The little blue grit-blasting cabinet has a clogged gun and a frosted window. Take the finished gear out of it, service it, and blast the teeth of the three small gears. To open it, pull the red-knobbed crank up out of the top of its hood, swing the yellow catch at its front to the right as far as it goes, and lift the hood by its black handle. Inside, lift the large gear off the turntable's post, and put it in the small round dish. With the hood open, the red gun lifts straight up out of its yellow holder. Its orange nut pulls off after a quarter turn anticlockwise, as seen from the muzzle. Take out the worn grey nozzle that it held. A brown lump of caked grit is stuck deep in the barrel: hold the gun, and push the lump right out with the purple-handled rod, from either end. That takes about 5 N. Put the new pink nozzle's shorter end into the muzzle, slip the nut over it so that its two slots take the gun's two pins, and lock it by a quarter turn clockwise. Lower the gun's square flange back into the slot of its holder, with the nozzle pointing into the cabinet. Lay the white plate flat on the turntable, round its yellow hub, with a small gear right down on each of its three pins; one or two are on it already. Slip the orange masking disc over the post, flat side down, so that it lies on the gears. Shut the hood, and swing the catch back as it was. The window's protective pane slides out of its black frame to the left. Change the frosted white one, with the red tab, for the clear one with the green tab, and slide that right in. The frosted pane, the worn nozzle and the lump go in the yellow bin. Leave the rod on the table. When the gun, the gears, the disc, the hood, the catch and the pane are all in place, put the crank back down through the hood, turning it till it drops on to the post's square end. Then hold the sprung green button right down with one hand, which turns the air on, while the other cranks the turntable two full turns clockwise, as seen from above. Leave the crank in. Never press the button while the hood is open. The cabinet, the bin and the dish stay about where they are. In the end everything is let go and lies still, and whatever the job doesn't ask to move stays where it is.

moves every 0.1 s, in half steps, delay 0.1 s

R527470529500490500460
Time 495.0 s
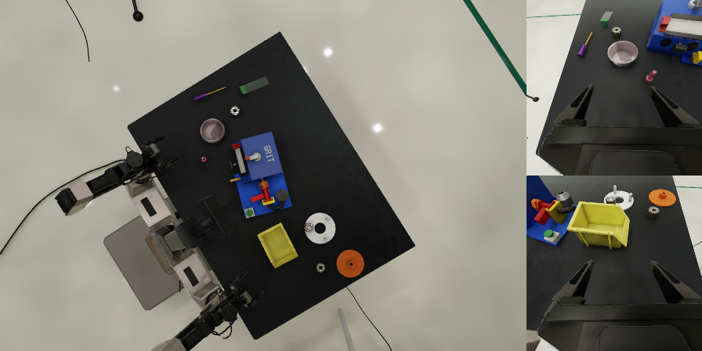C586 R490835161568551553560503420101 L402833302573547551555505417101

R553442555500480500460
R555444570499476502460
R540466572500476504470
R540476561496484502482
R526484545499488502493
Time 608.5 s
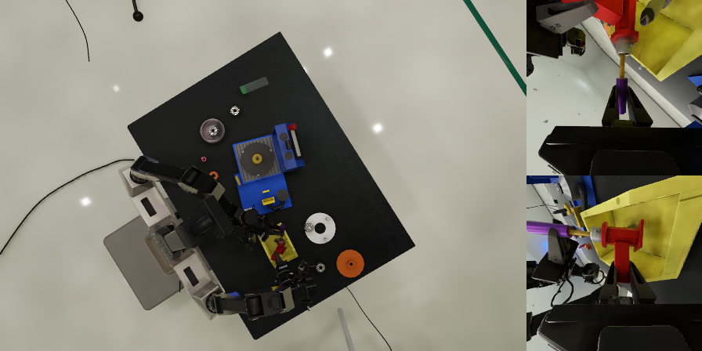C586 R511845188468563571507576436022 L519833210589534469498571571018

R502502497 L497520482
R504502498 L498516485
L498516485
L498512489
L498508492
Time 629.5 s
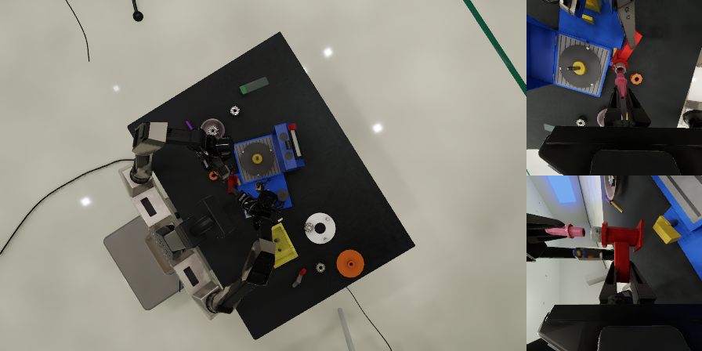C586 R461838259428535560522593472022 L458819278522591465414501448014

hold
L503498499
L503498499
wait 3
L502504497497500501490
L502510494496500500490
L502514494496500500490
L499516494
L498510499
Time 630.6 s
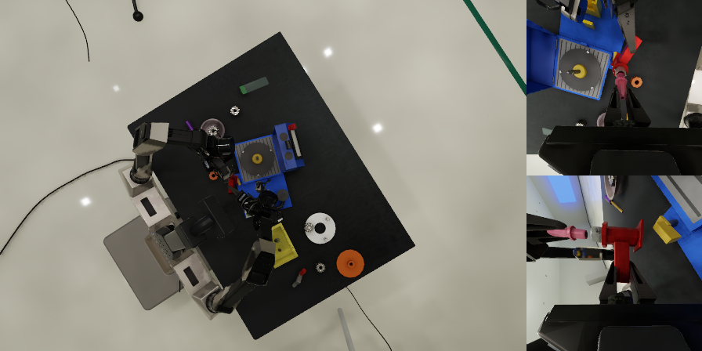C586 R461838259428535560522593472022 L459821277523590462414501448014

L499504502
L497502501
hold
L497504501
L497508501499500502490
L500512500
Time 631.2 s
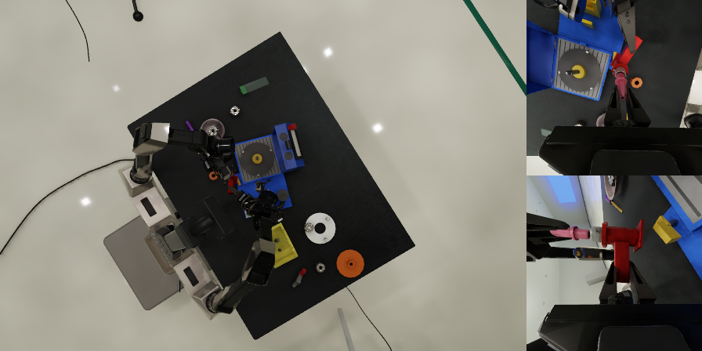C586 R461838259428535560522593472022 L459821277523590462414500448014

L501514498
L500514496
L500514496
L502514497
L502514497
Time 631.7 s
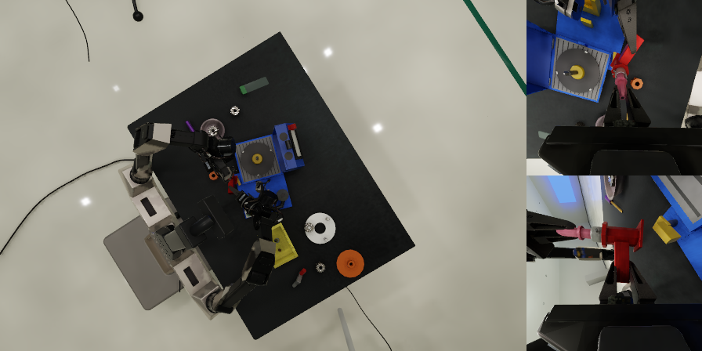C586 R462839259428535560522593472022 L459824276523589462415500448014

L503514495
L502514494
L502516494
L502514494
L500510496
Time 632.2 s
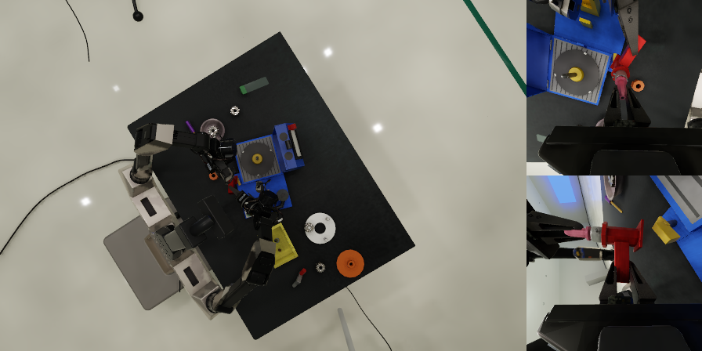C586 R462839259428535560522593472022 L460827275523589462414500448014

L499506497
hold
hold
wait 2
L498502499499500502514
L498502499499500502514
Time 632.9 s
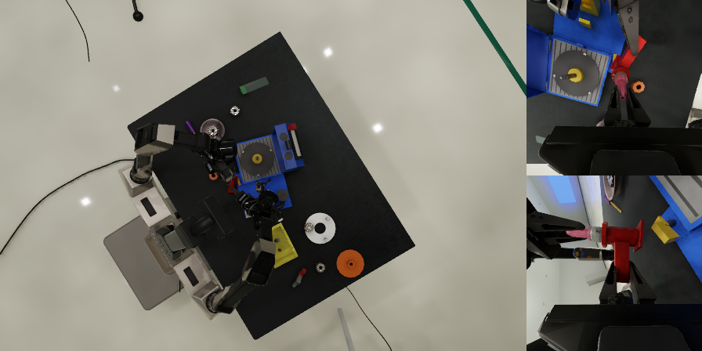C586 R462839259428536560522593471022 L460827275523589461414500448014

L500502500500500500511
hold
hold
hold
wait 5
L493472512500500500532
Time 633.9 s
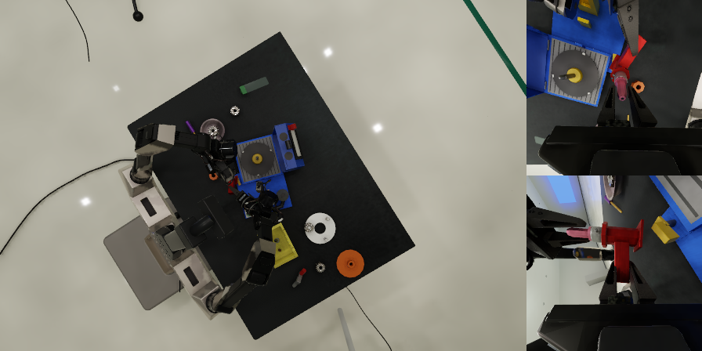C586 R462839259428535560522593471022 L460828275523589461414499448026

L486446522500500500532
L488428530501500498519
L470468526511506502500
L452514517522510507500
L455524507516508508500
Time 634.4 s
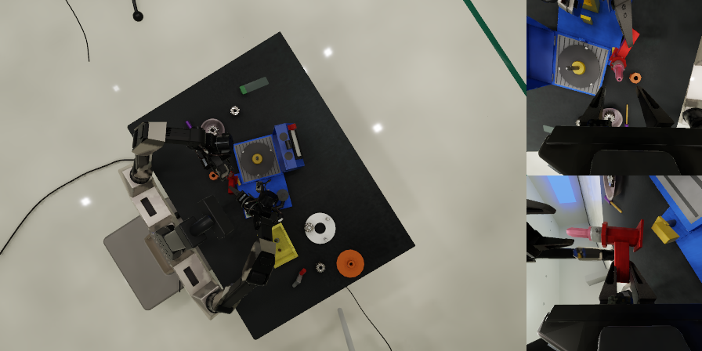C586 R462839259428535560522593471022 L455820280520592466413500450057

R524496518510496492490 L460528496513512506500
R550492534516494486490 L460536500519512507500
R553496536513498487490 L460534496516512508500
R556510535511498486490 L469542490515512507500
R556516535514496485490 L474552486516512508500
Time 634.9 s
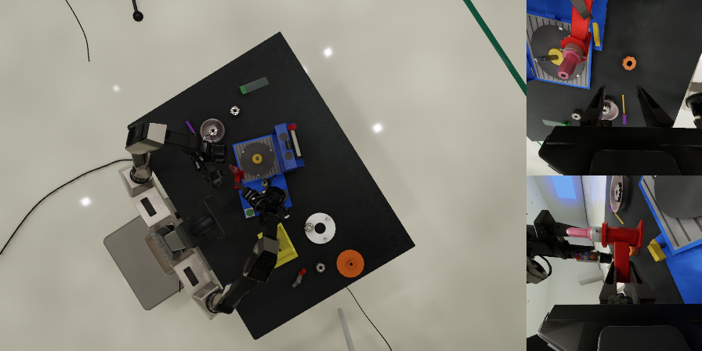C586 R470836265429535561531593482022 L446829280511597478409501458057

R548516533512498489490 L476548485515510510500
R527516517 L484552480514510509500
R507512504 L489554479513510506500
R498506499 L488552478512510507500
R498502499 L492532486507506507500
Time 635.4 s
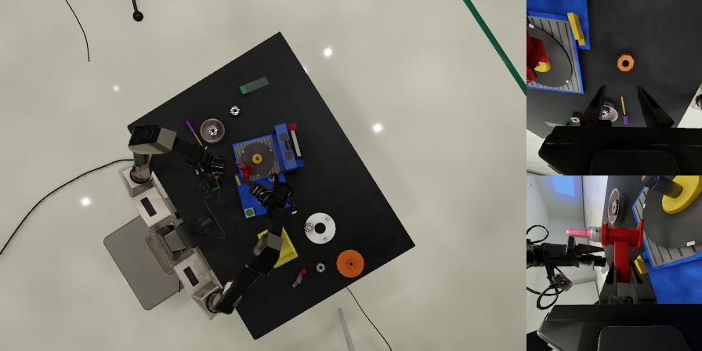C586 R477838269431536563537592489022 L442840277506599490406502465057

L496526488506504506500
L496526491507504504500
L495526490505506503500
L495524490505504503500
L495518492505504503500
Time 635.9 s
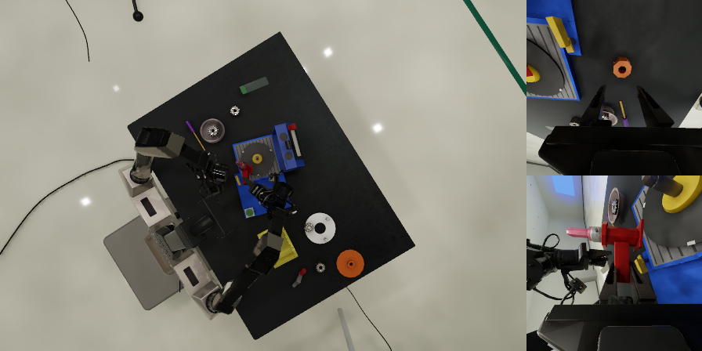C586 R477839269431536562537592488022 L441846274502600495405501469057

L495516492505504503500
L497516493
L497518493503502502500
L496514495
L498508496
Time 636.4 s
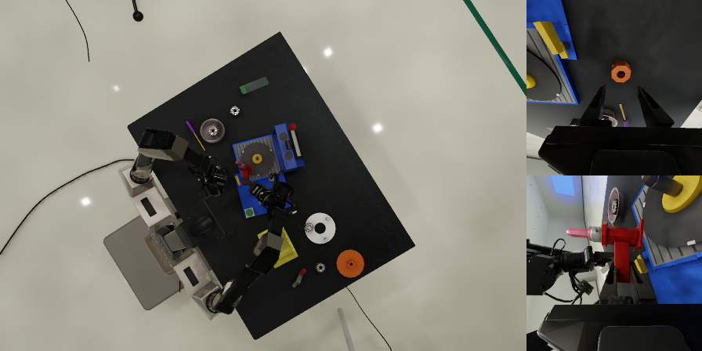C586 R477839269430536562537592488022 L441850273501600498405500470057

hold
hold
hold
L501520498
L501534498
L496538500
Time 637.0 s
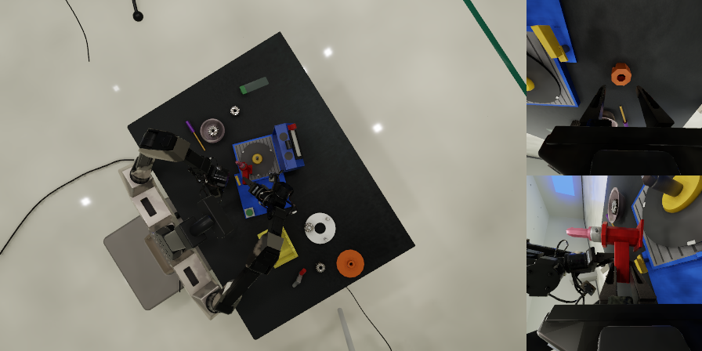C586 R477839269430536562537592488022 L441852272502600498405501470057

L496532502
L499526502
L499522502
L497518501
L497518501
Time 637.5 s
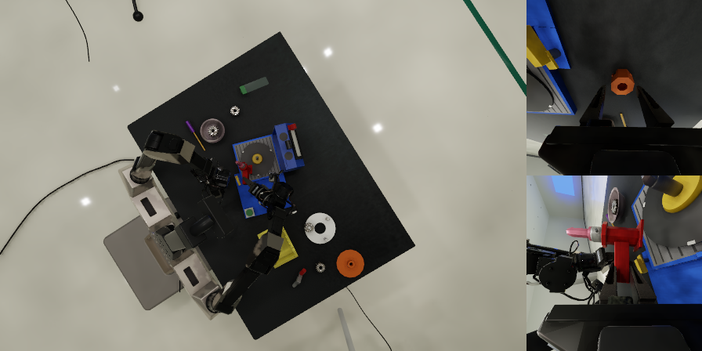C586 R477839269430536562537592488022 L442859272501600500405501470057

L497518501
L497518501
L499510502
L499504502
hold
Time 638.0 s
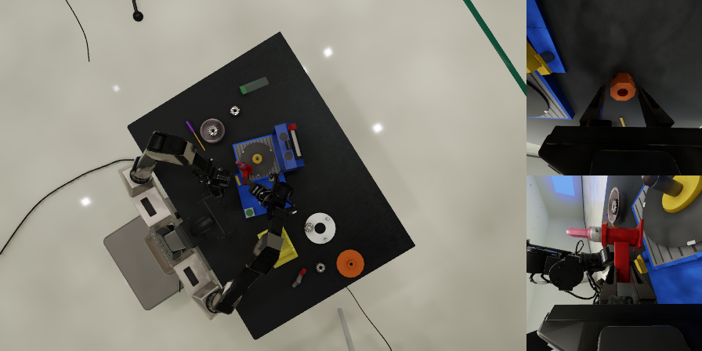C586 R477839269430536562537592488022 L442862272501600500405501470057

hold
L499502502502500501460
L499502502502500501460
L500500500500500500460
L500500500500500500463
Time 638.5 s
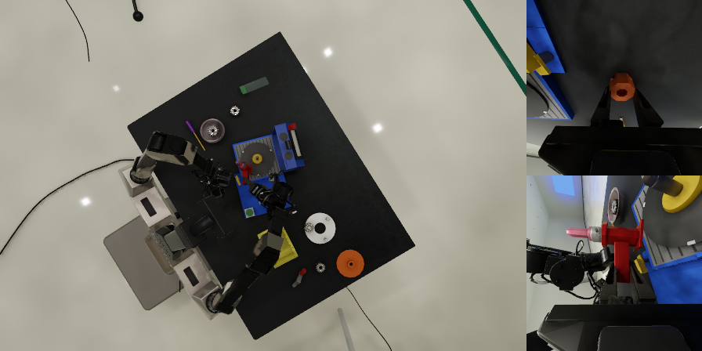C586 R477839269430536562537592488022 L441862272501600500405501470038

L500500500500500500463
L500500500500500500463
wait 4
L500478500
L500458500
L508420514496494495490
L515390528493488489490
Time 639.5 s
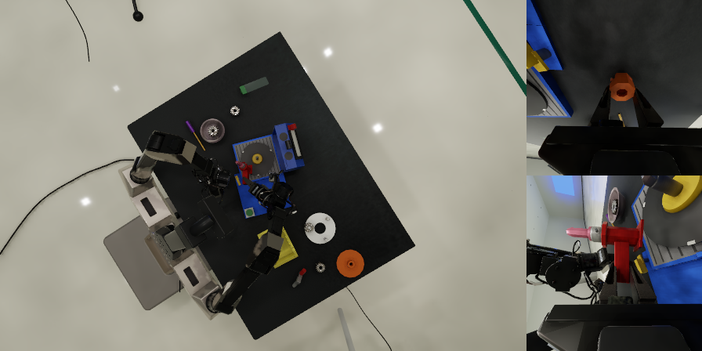C586 R477839269430536562537592488022 L440858273498600500404498471038

L521376546490482482490
L521378556488480481490
L518380561487478483490
L519380559487478483490
L537390550487474480490
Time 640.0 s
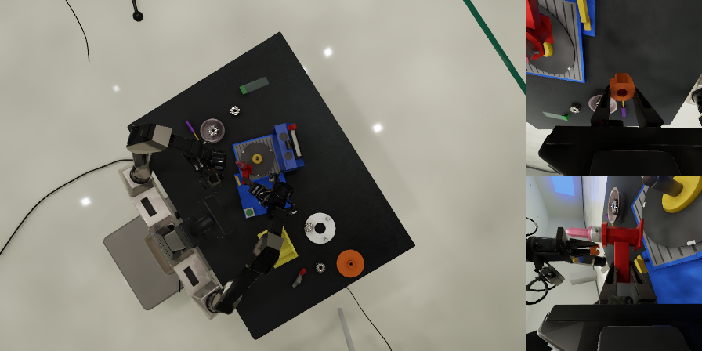C586 R477839269430536562537592488022 L443832284507599491410503457038

L555400540484468476490
L569432518484468476490
L569462503487474480490
L556484493489482488490
L549494490492486490490
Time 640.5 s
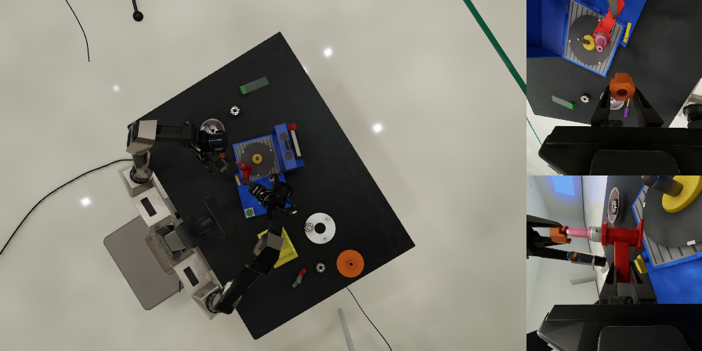C586 R477839269430536562537592488022 L455814289527595483423510437038

L541498488494488491490
L535500486493492493490
L528498489494494494490
L523498491496494495490
L520498491496496495490
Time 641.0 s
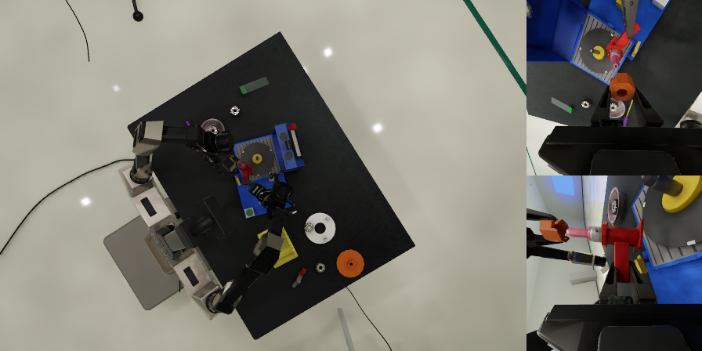C586 R477839269430536562537592488022 L464814287533593481430511430038

L518496490496496495490
L519496493496496495490
L517496492497496493490
L514498492498496496490
L508498495
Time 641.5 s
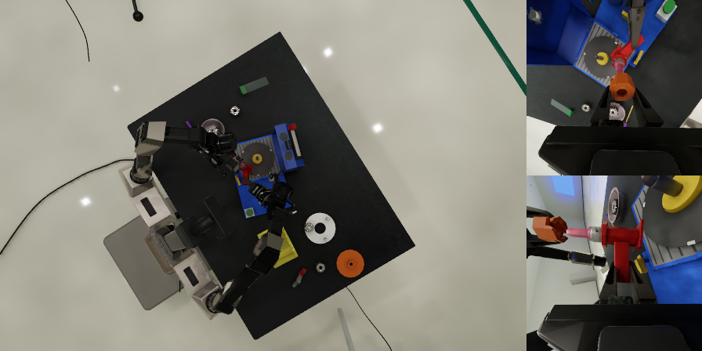C586 R477839269430536562537592488022 L468814286537591480433511427038

L502498497
L501496498
L501496498
L501496498
L501496498
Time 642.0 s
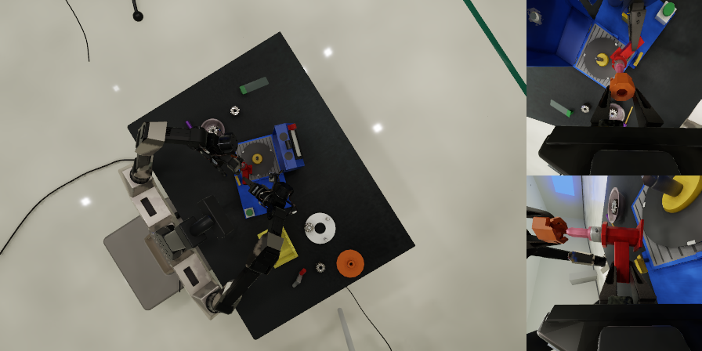C586 R477839269430536562537592488022 L468814285537591480433511426038

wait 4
L504508498499500497490
L508514495
L508522495
L508524495
L508526495
L505528496
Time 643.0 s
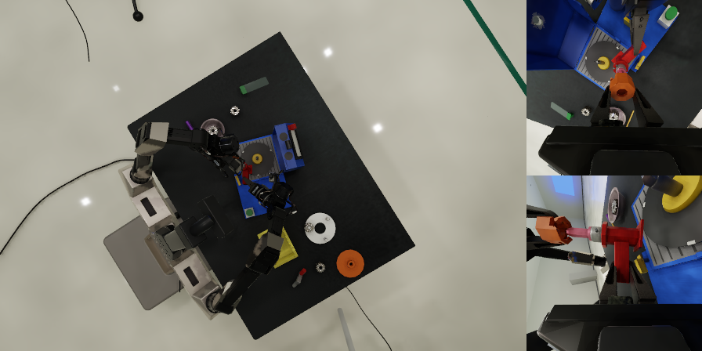C586 R477839269430536562537592488022 L470817285539590480434512426038

L505528496
L508526495
L508526495
L508526495
L506528494
